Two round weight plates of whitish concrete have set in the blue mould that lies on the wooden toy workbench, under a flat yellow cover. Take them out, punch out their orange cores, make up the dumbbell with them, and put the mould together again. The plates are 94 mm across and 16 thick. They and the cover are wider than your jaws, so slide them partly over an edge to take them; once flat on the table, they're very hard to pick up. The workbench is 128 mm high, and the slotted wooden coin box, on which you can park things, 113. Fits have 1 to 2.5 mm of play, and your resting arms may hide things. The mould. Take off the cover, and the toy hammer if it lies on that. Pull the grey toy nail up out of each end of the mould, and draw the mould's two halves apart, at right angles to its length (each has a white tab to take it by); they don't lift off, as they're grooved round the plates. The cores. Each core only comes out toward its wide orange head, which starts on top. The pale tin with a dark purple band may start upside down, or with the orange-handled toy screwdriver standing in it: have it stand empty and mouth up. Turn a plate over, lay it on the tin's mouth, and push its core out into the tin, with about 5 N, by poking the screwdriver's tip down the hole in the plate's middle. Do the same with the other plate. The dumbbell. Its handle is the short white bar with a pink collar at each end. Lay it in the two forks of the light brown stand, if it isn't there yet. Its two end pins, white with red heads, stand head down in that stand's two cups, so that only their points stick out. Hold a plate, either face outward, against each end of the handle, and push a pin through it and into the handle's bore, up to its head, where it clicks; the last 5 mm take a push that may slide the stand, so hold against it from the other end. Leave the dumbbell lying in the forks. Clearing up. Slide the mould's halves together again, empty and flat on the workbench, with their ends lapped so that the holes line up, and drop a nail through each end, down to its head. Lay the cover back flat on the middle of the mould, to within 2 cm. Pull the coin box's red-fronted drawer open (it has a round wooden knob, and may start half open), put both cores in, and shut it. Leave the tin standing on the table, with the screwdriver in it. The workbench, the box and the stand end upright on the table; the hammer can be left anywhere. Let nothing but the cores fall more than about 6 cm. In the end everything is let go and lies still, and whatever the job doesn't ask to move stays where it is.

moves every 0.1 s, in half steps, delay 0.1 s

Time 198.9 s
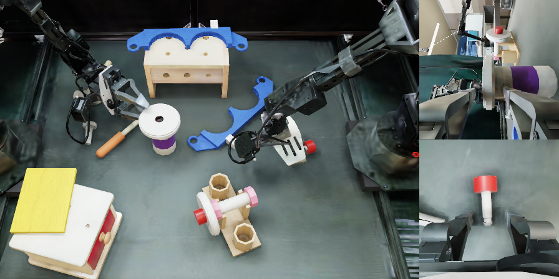C557 R561711380533594510528500404043 L474687390577500436500400499038

hold
hold
R497474499498500505500
R497446499497500510500
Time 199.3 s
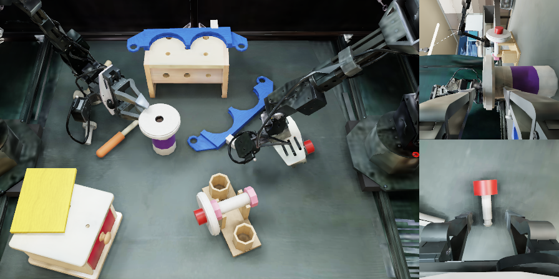C557 R561710380533594510528500404043 L474687390577500436500400499038

R501440502495500521500
R510450505490500531500
R520466508488500538500
R527474510489502540500
